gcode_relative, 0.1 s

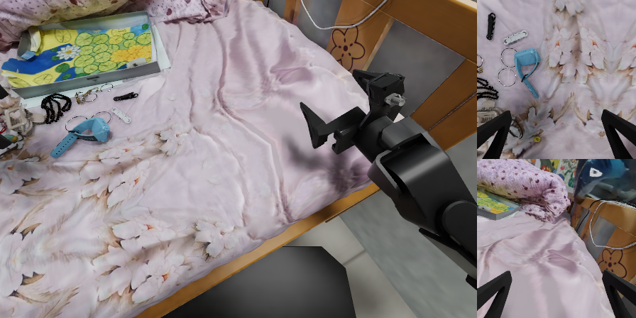R 492 -131 140, 91 42 -5, 41 -85 33, 99. L 411 360 175, 13 -22 -97, -87 -50 0, 99. Base. Camera 218 27 401, 48 0 -87, 0 -100 0

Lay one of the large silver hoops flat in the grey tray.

M100 (base) 4.8 1.6 0.0
